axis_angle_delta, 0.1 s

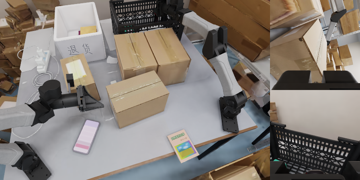R 701 -313 228, 95 25 -17, 27 -96 11, 36. L 115 141 175, 5 -98 -21, -34 -22 92, 0. Camera -248 83 766, 56 -14 -81, -25 -97 0

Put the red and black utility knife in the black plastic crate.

right position: 0.2 0.6 -0.8; rotation: 0.02 0.26 0.96 0.5; gripper: 1.4
